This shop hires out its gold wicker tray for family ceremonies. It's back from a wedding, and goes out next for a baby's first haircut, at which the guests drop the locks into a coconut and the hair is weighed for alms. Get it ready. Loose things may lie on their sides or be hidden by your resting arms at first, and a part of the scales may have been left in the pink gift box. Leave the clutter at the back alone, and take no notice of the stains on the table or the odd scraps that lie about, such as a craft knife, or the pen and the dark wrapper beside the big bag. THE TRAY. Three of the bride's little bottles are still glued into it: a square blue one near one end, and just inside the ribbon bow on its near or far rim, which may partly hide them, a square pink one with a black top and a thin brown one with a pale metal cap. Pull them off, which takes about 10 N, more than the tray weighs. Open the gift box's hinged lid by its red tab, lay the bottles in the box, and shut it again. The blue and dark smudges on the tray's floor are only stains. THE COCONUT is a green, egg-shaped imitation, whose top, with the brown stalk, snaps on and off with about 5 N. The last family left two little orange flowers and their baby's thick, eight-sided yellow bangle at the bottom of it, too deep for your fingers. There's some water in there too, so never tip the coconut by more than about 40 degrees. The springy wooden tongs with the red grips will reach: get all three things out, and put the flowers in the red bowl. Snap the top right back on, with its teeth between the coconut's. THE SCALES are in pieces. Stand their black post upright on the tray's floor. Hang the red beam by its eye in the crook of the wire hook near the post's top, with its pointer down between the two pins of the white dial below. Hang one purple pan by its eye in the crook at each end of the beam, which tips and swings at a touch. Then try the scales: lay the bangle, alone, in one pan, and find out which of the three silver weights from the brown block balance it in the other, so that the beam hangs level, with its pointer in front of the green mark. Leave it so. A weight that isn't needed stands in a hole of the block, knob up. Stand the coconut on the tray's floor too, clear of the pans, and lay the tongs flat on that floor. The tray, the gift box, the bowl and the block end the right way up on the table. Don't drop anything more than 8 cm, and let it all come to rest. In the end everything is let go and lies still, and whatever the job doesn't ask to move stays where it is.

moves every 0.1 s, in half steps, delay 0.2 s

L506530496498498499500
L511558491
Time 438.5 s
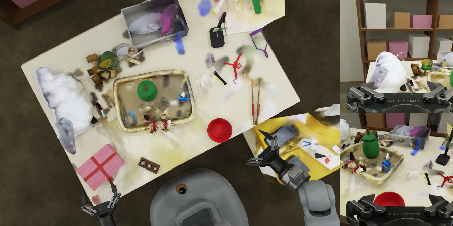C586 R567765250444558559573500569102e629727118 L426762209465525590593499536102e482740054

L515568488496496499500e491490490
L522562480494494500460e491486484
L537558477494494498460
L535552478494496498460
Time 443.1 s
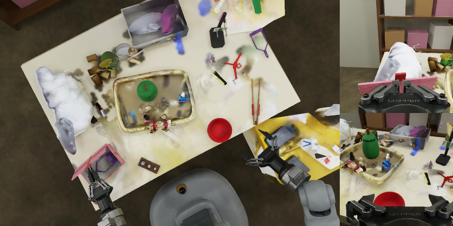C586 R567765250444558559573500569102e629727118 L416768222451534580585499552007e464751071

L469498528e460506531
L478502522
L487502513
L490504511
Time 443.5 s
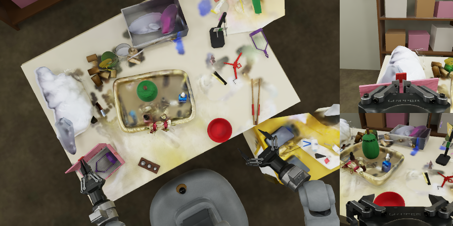C586 R567765250444558559573500569102e629727118 L410767228451534580585500553007e458753077

L490506511e473498512
L490504511e469494511
L490504511
L490504511
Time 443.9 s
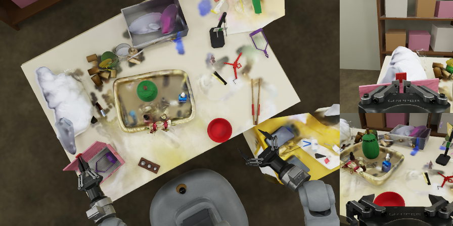C586 R567765250444558559573500569102e629727118 L408768230451534580585500553007e455753079

L490504511
L492502510e476496509
L496502505e479494506
hold
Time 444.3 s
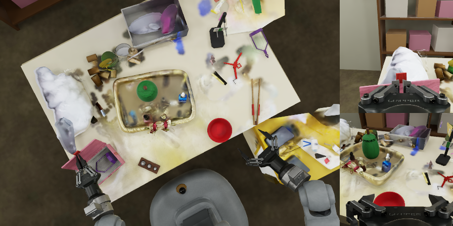C586 R567765250444558559573500569102e629727118 L406768232451534580585499553007e452753081

hold
hold
L512502477502496494500
L525504451504492489500
L522520459508486477500
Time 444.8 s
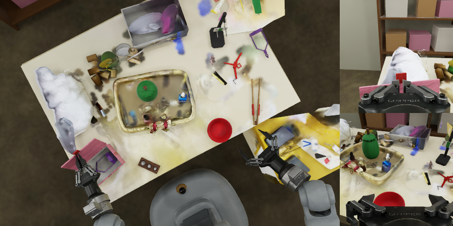C586 R567765250444558559573500569102e629727118 L406769231450535579584499554007e453752080

L508534475510482472500
L501542479508480469500e546512503
L500546477505480468500e539510505
L501540479503480467520
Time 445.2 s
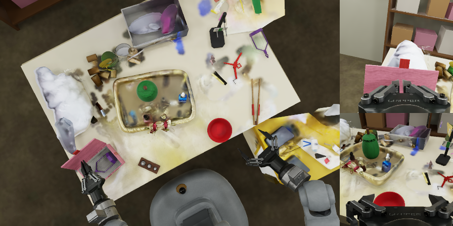C586 R567765250444558559573500569102e629727118 L410775224448540576575479562007e462754077

L501538479502480469520
L500536481500480468514e519508513
L503536480498480468500e504506514
L501526485498482470500
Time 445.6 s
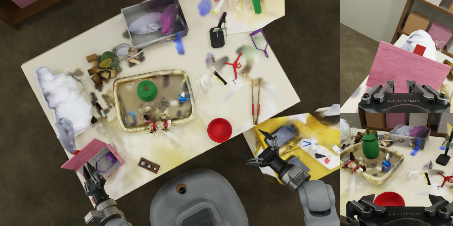C586 R567765250444558559573500569102e629727118 L410783220449550570561464571025e470756079

L503524484498482468500
L499520485498480470500e495510526
L499520485496480469500e478506526
L499518489493482470500
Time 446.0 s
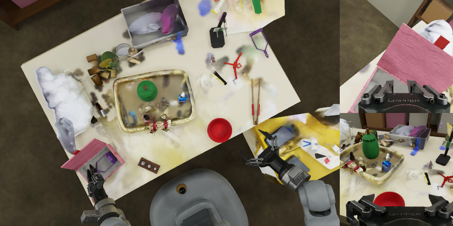C586 R567765250444558559573500569102e629727118 L411790216453564562540453579026e473758084

L500518487493480470500
L501516490493480470500e477508537
L499516489493478470500e458502530
L494514487491480471500
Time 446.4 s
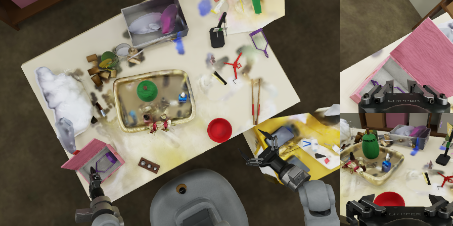C586 R567765250444558559573500569102e629727118 L413795213462576552516450585026e472761092

L499514489491480471500
L496510492491478471500e464500538
L500512494491478470500e447494531
L491510489490478473500
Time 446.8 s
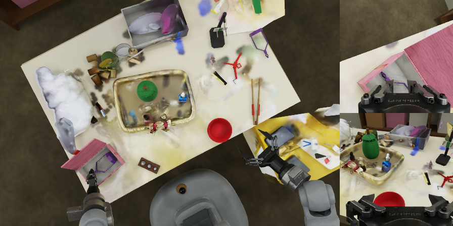C586 R567765250444558559573500569102e629727118 L414798211475588540489456589026e462760100

L499510491490478473500
L491508489488478475500e325420474
L491508489486480474500e361422493
L489506490487478477500
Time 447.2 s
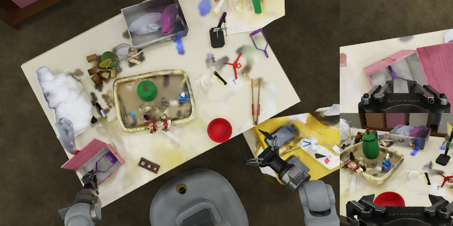C586 R567765250444558559573500569102e629727118 L414800209489594531465467588026e441753101

L492506491488476475500
L496506492488476475500e434448513
L487504494487476477500e440448515
L489502494487476477500
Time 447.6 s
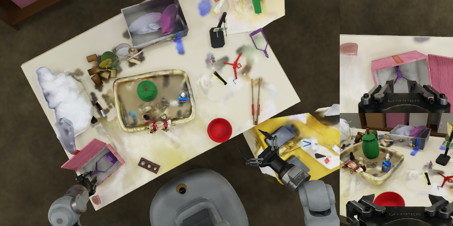C586 R567765250444558559573500569102e629727118 L414801207504598522446484582026e422741102

L489500494488476475500
L495502496493486485500e480478510
L489502496496496499500
L502502501
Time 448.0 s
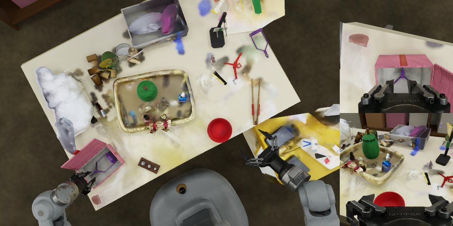C586 R567765250444558559573500569102e629727118 L412801207517597516433500574026e415735105

hold
hold
hold
L502516505
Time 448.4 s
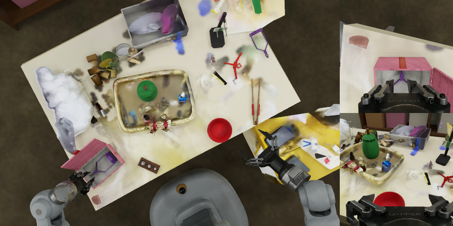C586 R567765250444558559573500569102e629727118 L413801207517597515433500574026e414734106

L504530508
L504534508
L502526505
L503520503
L503518503e497496503
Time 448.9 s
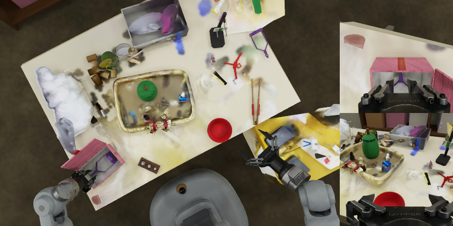C586 R567765250444558559573500569102e629727118 L413806208517597515433500574026e415735107

L502518501e497496503
L500514500
L501514503
L506516502
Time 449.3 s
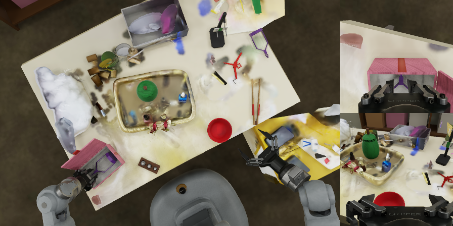C586 R567765250444558559573500569102e629727118 L414809209516597515433500574026e416736107

L502512501
L500506500500500500473
L500502500500500500473
L502500501500500500483
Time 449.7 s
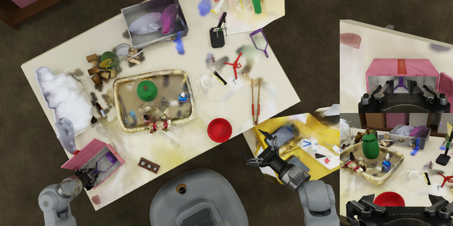C586 R567765250444558559573500569102e629727118 L414811209517597515433500574017e416736107

L502500501500500500492
L500500500500500500492
L500502500500500500492
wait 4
L502472501
L502442501
L496420505
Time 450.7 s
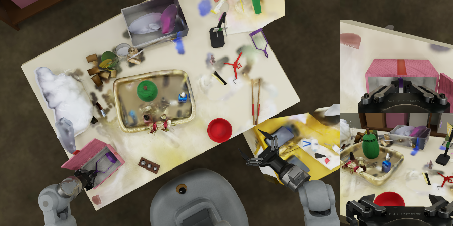C586 R567765250444558559573500569102e629727118 L415810208517597514433501574008e415735107

L498420506
L484430497507500511492
L467440486512500521492
L460444482518500527492
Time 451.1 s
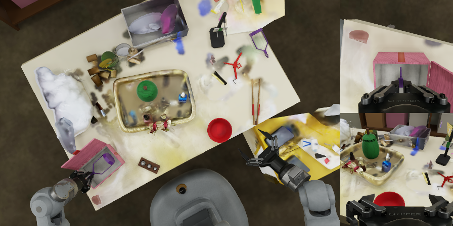C586 R567765250444558559573500569102e629727118 L413796208514598516432497573008e412730104

L456444481521498531492
L460446480521498532492
L465446484521498532492
L472446488521500532492
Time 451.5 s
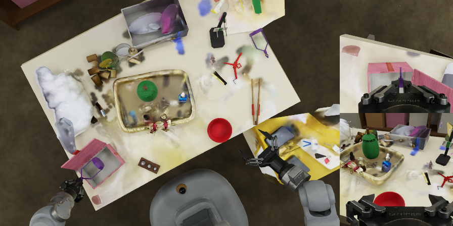C586 R567765250444558559573500569102e629727118 L402785204492595529434473570008e410725092

L474446489520502534492e528506442
L479446493520502534492e536518449
L489446496521502531492
L490446499521502532492
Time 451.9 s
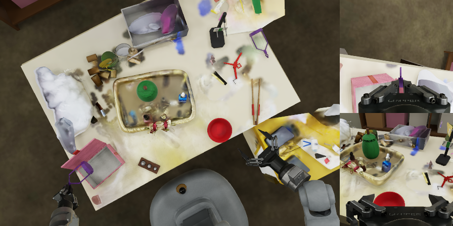C586 R567765250444558559573500569102e629727118 L395775202469585542443448564008e414723080

L490446499519502532492e547528461
L497448501519504532492e560544468
L503450503519504532492
L506452506517506531492
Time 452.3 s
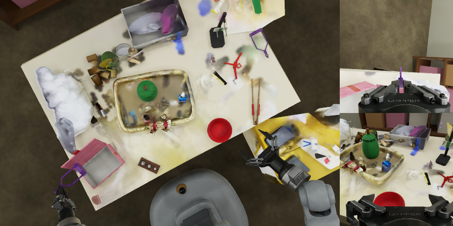C586 R567765250444558559573500569102e629727118 L391764202450568554460427555008e422727071

L509454510517506531492e562534474
L514456509516506533492e577548478
L518458510517506531492
L520458515517508531492
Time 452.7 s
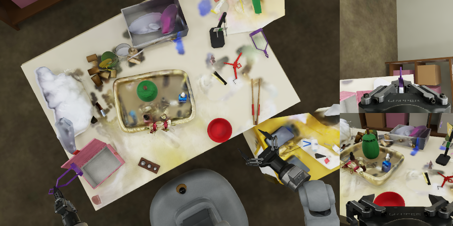C586 R567765250444558559573500569102e629727118 L391754203438546563482413546008e433733065

L522462516515508530492e565528484
L525466515514510532492e579536487
L526470515515510530492
L530472519512510532492
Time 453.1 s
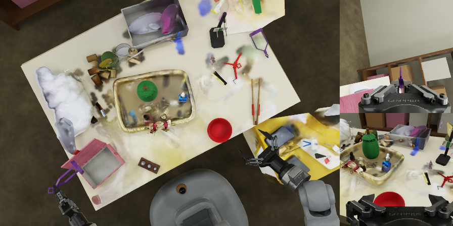C586 R567765250444558559573500569102e629727118 L395744207434521572508407535008e445738062

L533472520512510532492e553524499
L537476521511512531492e565528501
L535478520511512531492
L535480522509512529492
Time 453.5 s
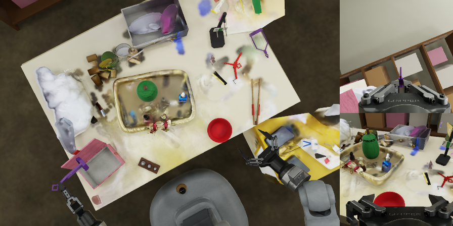C586 R567765250444558559573500569102e629727118 L402737211438498578533409524008e454741060

L531488519507512523492e525514506
L528486516506510521492e533516507
L518492510506506515492
L516492510504506512492
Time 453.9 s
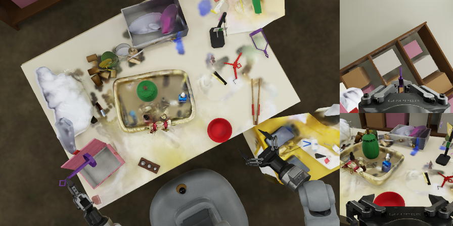C586 R567765250444558559573500569102e629727118 L410733216447482583552416515008e459743061

L514494509503506510492
L514494509501504509491e521510507
L513494506501504509491e527512507
L509492505504504508491
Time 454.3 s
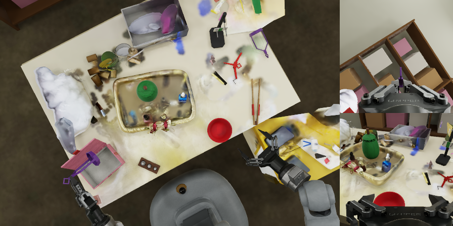C586 R567765250444558559573500569102e629727118 L413732218452476584559420511009e461745062

L509492505504504508491
L507494504502502505491
L503496503
Le509504503
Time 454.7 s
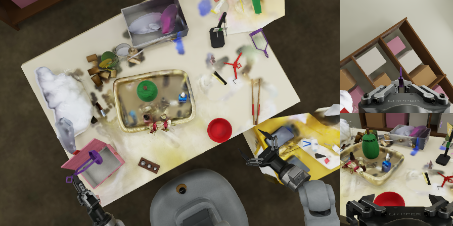C586 R567765250444558559573500569102e629727118 L415731219455473585563423508009e463746063

Le510504501
hold
hold
hold
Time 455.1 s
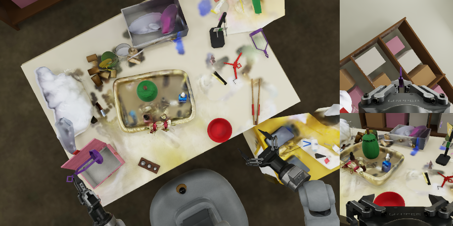C586 R567765250444558559573500569102e629727118 L415731219455472585563423508009e464747064

hold
L524492510504508514491
L549486523507516528491
L556494528506520532491
L558498528504520531491
L560502529504522531491e486512523
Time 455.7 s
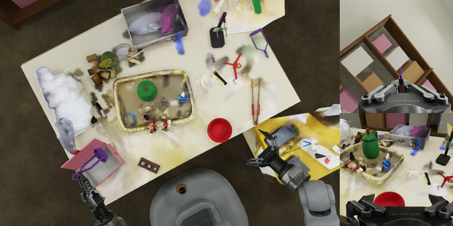C586 R567765250444558559573500569102e629727118 L422728222466463587573432500009e462747065

L564504528505522529491e489514526
L559510526504520527491
L564510528501524528491
L537508517501514517491
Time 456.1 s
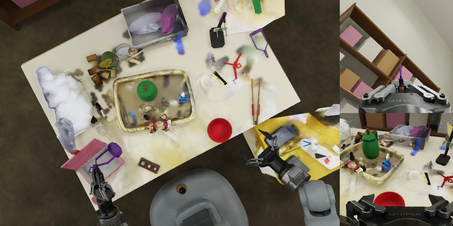C586 R567765250444558559573500569102e629727118 L438727228493454589586452482009e456749071

L537510515501514517491e487506519
L559514520500522523491
L537510517499514515491
L539516515499514515491
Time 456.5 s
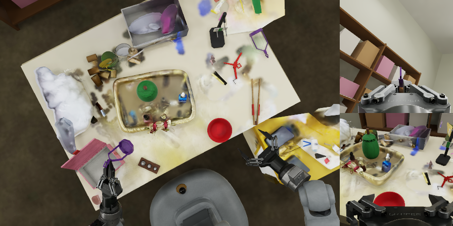C586 R567765250444558559573500569102e629727118 L449729232513454588589467470009e451750075

L561520519499522521491
L541516516499516516491
L540518514499516515491
L560526516497522520491
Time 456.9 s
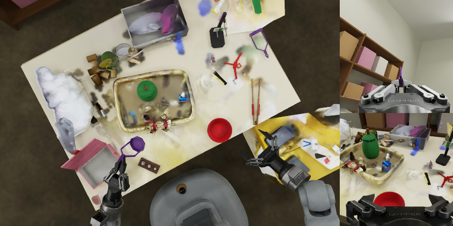C586 R567765250444558559573500569102e629727118 L457731235528457586589477460009e446750081

L544522513497516516491
L542522512497518514491
L557532513498524518491
L542526512497518514491
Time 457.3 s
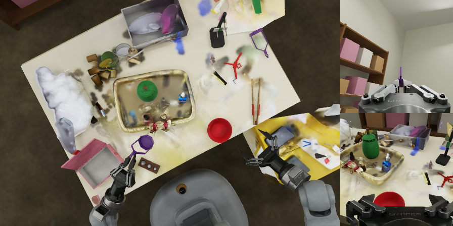C586 R567765250444558559573500569102e629727118 L469736238545462581584487447009e442750086

L543532510495516513491
L556538509496522518491
L545530509497520514491
L543532510495518513491
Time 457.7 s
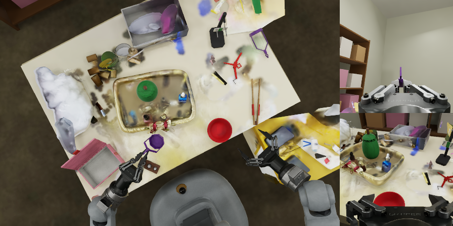C586 R567765250444558559573500569102e629727118 L480742240561470573576496435009e438750094

L554542508495522515491
L549536506495520513491
L544540507494518513491
L551546505493522514491
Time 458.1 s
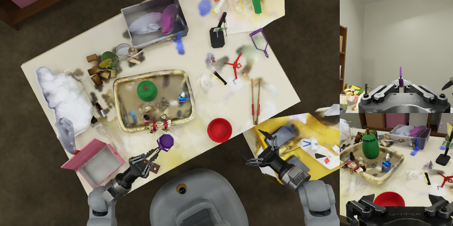C586 R567765250444558559573500569102e629727118 L490749241574479564566501425009e435751103

L549542506494520513491
L545544505494518511491e507506547
L548550502494522513491e510506552
L547550503492522510491
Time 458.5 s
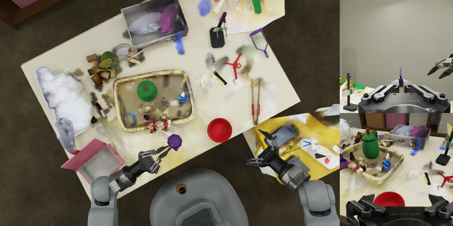C586 R567765250444558559573500569102e629727118 L499757242583488555555503417009e434751111

L543550504492520510491
L545558498492520512491
L545558498492520512491
L541556497492518510491
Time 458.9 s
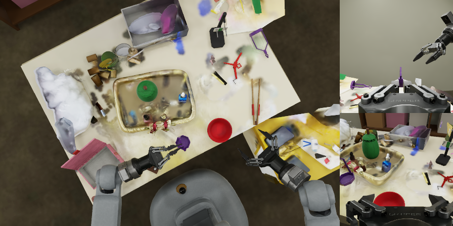C586 R567765250444558559573500569102e629727118 L510769242592499539539503408009e436751123

L535550497493516508491
L527542496494514506491
L522532499496510505491
L515526499496508505491e492488529
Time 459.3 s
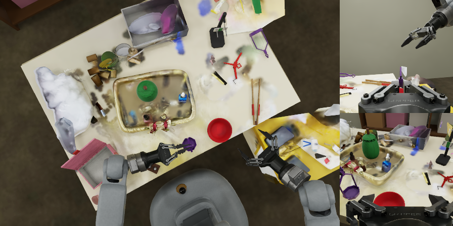C586 R567765250444558559573500569102e629727118 L518779241596507527527501404009e438751132

L509524499497506503491e488486521
L501520503
L500520500
L503512499
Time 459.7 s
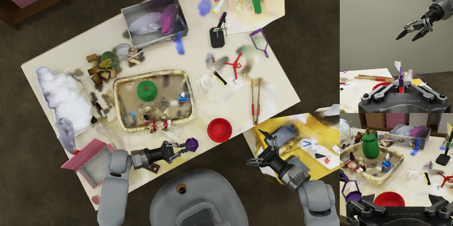C586 R567765250444558559573500569102e629727118 L520784241597510523523499403009e438749137

L503512499
L503514499e489490509
L501516498e486488510
L496514499
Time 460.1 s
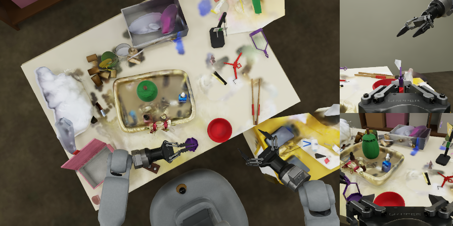C586 R567765250444558559573500569102e629727118 L521786240597509523523499403009e438749138

L496506501500500500514
L497500501500500500511
L499500502500500500509
hold
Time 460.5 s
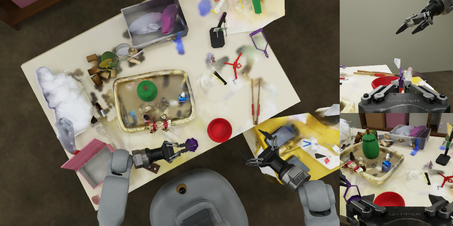C586 R567765250444558559573500569102e629727118 L520787240597510523523499403013e437748139

hold
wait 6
R482512521500492500500 L480498495
R465524541500482500500 L461496491
R458530549500478500500 L448498491
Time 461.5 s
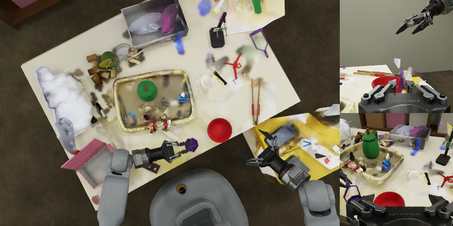C586 R566766250443558559572500569102e630727120 L520787240597509523523499403018e436748139

R460530550500480500500e551508604 L460502505496488505500
R459530552500478500500e548502607 L471506518493480508500
R460534548501478498500 L478506514493480508500
R462532550500480500460 L485502525493480508526
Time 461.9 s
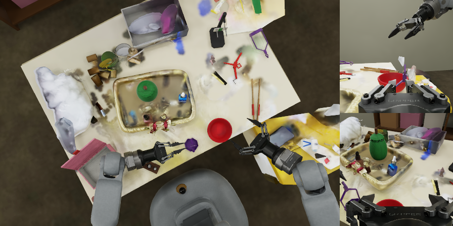C586 R557772261434557549559500581102e639731141 L511788241594513530531497405018e432747134

R460532550500478500460 L489502532492478510526e486496480
R461530552501478498460e518494610 L494498536495480509518
R461532552501478498460e511490609 L500500538493480508500
R461534552501478498460 L501502547493478508500
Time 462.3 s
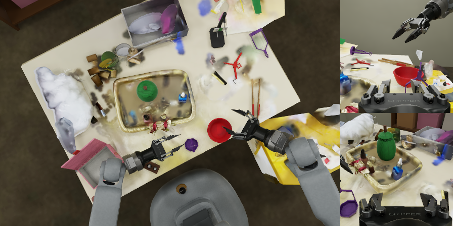C586 R549777270428557539548500588068e642733160 L508789248588520543544495411042e430746130

R462534550499480497460 L502496549495480509500
R462532550501480498475 L506494557494478506500
R461530552501478498489 L506492563494476506500
R463532553499480497500 L507494561494478506500
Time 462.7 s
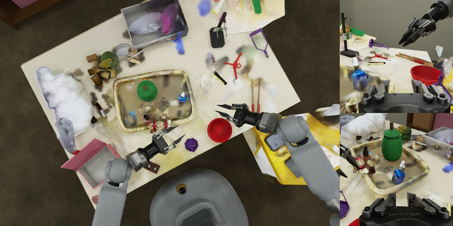C586 R540783279423557528533499594016e641733181 L508790258579528555559493419044e431747130

R462528555501482498500 L503498565494478506500
R459530553501482498500 L500500570494476506500
R457530551499482497500 L496500566494478504500
R457526553499484497500 L483512556494478504500
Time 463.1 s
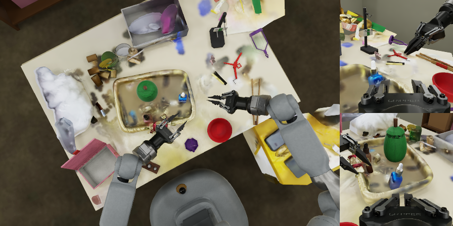C586 R531790290420559514516498599009e630735200 L509789274565535567574492433044e437749135

R457526553499488497500 L468524550494474504500
R459524547498490499500 L467528542495476502500
R473516531498494499500 L481520523496486501500
R479514525 L489510507
